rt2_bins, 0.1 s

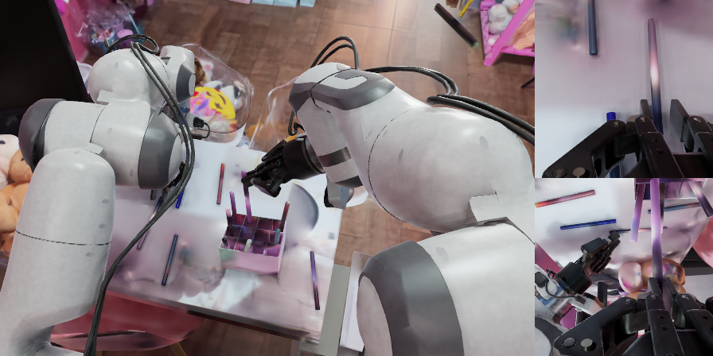R 464 106 230, -4 75 -66, -100 2 8, 9. L 514 350 30, -71 -1 -71, -1 100 0, 24. Camera -89 -66 969, 60 15 -79, 24 -97 0

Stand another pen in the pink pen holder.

0 128 128 122 128 128 128 255 128 128 128 128 128 128 188
